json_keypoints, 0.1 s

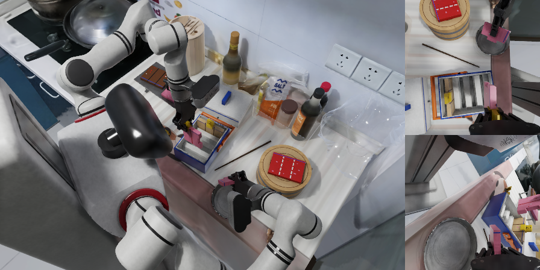R 279 -113 109, -3 70 -71, 29 68 67, 12. L 234 93 186, 2 -11 -99, -93 -36 2, 19. Camera 9 -397 978, 27 46 -84, 86 -50 0
{"right": {"points": [281.9, -197.9, 193.7, 274.1, -124.3, 97.9, 283.5, -102.5, 119.1]}, "left": {"points": [231.9, 106.8, 305.6, 216.1, 86.3, 186.8, 251.9, 100.3, 185.9]}}

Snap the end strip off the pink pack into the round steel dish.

{"right": {"points": [268.1, -202.6, 153.5, 272.0, -129.0, 58.3, 274.4, -114.4, 71.8]}, "left": {"points": [223.2, 94.0, 291.6, 214.5, 86.4, 171.8, 232.4, 95.4, 171.6]}}
